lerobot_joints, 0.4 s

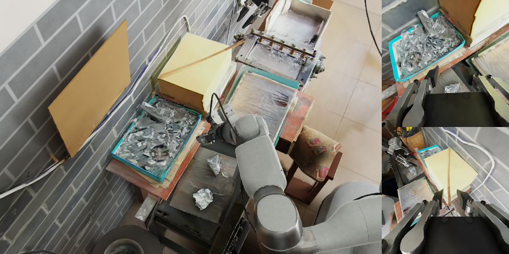R joints 16 36 -45 56 40 -24 -66, 666 -301 298, 35 57 -74, 85 -53 0, 35. L joints -16 -55 76 -90 -104 26 -36, 614 75 114, 53 -16 -83, -44 -89 -11, 52. Camera 338 692 1301, 24 -45 -86, -88 -48 0
{"right_j1.pos": 16.3, "right_j2.pos": 35.7, "right_j3.pos": -44.9, "right_j4.pos": 56.4, "right_j5.pos": 40.0, "right_j6.pos": -24.0, "right_j7.pos": -66.3, "right_grip.pos": 35, "left_j1.pos": -16.5, "left_j2.pos": -55.4, "left_j3.pos": 76.1, "left_j4.pos": -89.9, "left_j5.pos": -103.9, "left_j6.pos": 26.3, "left_j7.pos": -35.6, "left_grip.pos": 52}

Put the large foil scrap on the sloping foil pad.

{"right_j1.pos": 16.3, "right_j2.pos": 35.7, "right_j3.pos": -44.9, "right_j4.pos": 56.4, "right_j5.pos": 40.0, "right_j6.pos": -24.0, "right_j7.pos": -66.3, "right_grip.pos": 36, "left_j1.pos": -12.2, "left_j2.pos": -71.0, "left_j3.pos": 70.9, "left_j4.pos": -64.4, "left_j5.pos": -108.4, "left_j6.pos": 21.7, "left_j7.pos": -34.0, "left_grip.pos": 26}
